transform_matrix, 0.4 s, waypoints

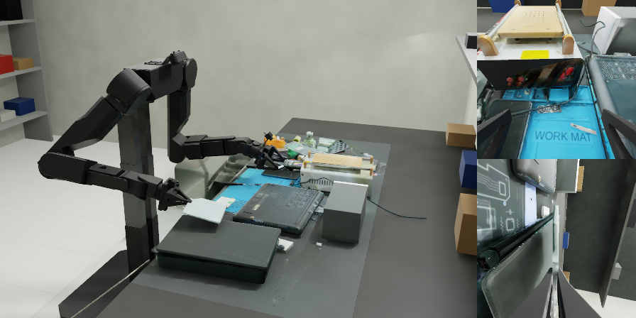R 271 -311 124, 97 9 -23, 23 3 97, 5. L 439 227 93, 92 -1 -39, 0 -100 2, 99. Camera 939 -1669 826, -32 88 -34, 94 34 0
right matrix: -0.091 0.230 0.969 0.271 0.996 0.028 0.087 -0.311 -0.007 0.973 -0.231 0.124; gripper: 0.005
left matrix: 0.386 0.001 0.922 0.439 0.017 -1.000 -0.007 0.227 0.922 0.019 -0.386 0.093; gripper: 0.099

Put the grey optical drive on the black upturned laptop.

right matrix: -0.087 0.237 0.968 0.358 0.996 0.024 0.083 -0.173 -0.003 0.971 -0.239 0.123; gripper: 0.000
left matrix: 0.386 0.000 0.922 0.439 0.017 -1.000 -0.007 0.227 0.922 0.018 -0.386 0.093
